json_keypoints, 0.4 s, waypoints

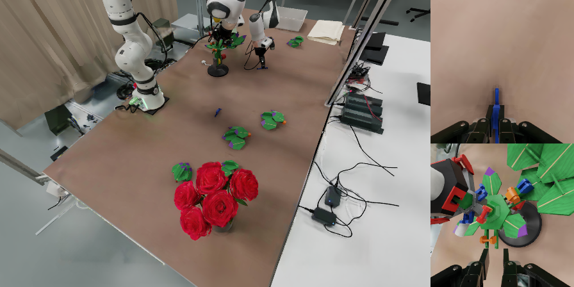R 243 -82 244, -44 24 -87, 89 22 -39, 23. L 472 166 20, 26 16 -95, 52 -86 0, 9. Camera 859 -1159 866, -32 51 -80, 86 50 -3
{"right": {"points": [295.7, -111.1, 347.7, 223.9, -86.6, 252.2, 262.6, -77.1, 235.3]}, "left": {"points": [439.9, 147.6, 134.6, 479.1, 154.0, 20.4, 464.1, 178.9, 20.3]}}

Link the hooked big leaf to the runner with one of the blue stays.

{"right": {"points": [305.4, -116.3, 361.4, 233.6, -91.8, 266.0, 272.4, -82.4, 249.1]}, "left": {"points": [458.3, 153.5, 203.7, 480.6, 166.2, 86.1, 468.2, 181.9, 87.1]}}
